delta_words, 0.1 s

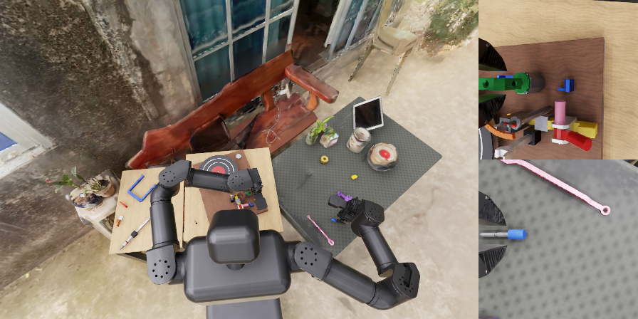R 495 1245 337, -9 100 3, 41 1 91, 22. L 26 1155 475, -10 96 25, -94 -1 -33, 28. Camera 1300, -2 87 49, 100 2 0

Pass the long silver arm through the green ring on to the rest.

R right 0 L up 5 near 2 tipaway 0 open 1
